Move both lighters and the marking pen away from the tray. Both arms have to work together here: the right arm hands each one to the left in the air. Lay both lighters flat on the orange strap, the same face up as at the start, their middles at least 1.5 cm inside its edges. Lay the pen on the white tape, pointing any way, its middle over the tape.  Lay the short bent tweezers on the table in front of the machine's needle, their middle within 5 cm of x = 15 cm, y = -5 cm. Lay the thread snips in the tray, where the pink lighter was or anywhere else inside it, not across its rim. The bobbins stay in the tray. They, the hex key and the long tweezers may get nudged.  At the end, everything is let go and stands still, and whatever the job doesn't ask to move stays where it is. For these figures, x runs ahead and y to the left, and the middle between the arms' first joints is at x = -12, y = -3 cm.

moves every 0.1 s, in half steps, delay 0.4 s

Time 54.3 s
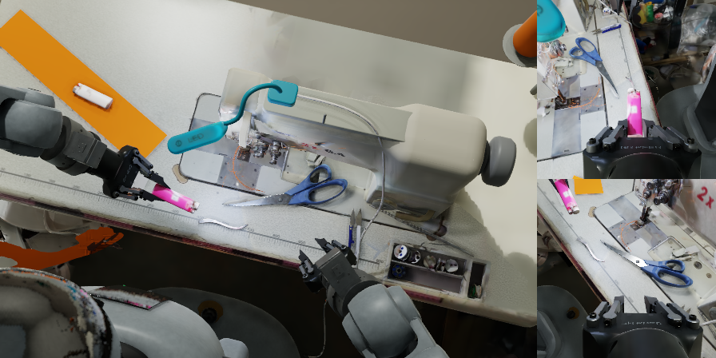C576 R519794292479584550587493549030e574708179 L449794322556580478454508411022e353662325

R528518488498558507500 L429526629493520498490
R521522500500540506500 L447538603498514499490e533586528
R516532506500524506500e495526510 L461552580500508500490e523590516
R518536513501512502500e530510531 L480556539
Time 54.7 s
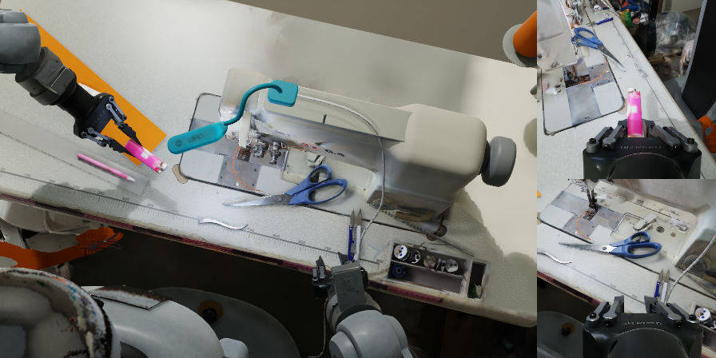C576 R528798288498585552600498507030e565712170 L435798344554574460439502420022e357671329

R508534514 L494554523
R503520510 L498538509
R501506504e539486528 L500526506
Re538480524 L502510508e495516497
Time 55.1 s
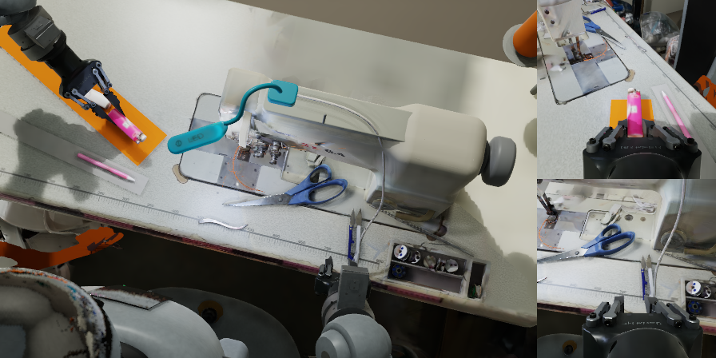C576 R531803289506585552599502486030e559719167 L427807357551572453433500426022e365686335

L504502505e491508496
hold
hold
hold
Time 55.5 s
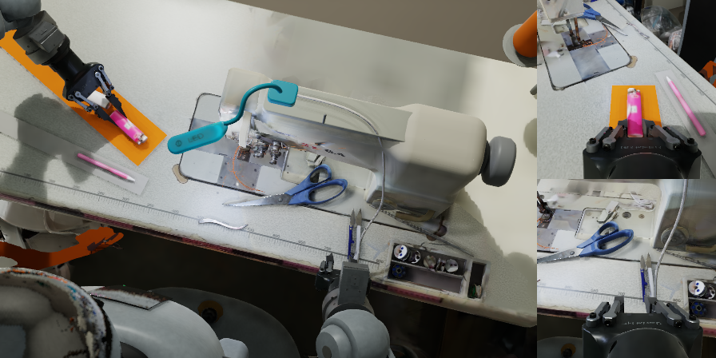C576 R532806290506585552599501486030e563719171 L427813358551572454433500426022e367691335

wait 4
R504514513500502500500 L500500500500500500521
R508528527499504498500 L500500500500500500521
R518530526e524520539 L498474501500500500518
R523524520500504500500e541494542 L496448501500500500505
R533516507 L488430501
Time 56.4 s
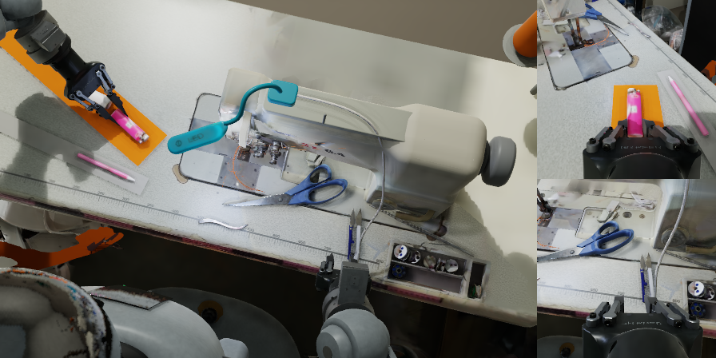C576 R532806291506585552599501486030e566719174 L427813359552572454433501426024e366691335

R532510497 L480428497e452462477
R524514495e533468522 L480442497e458474477
R513524496e529480527 L494456500
R505518496498498499470 L501478496
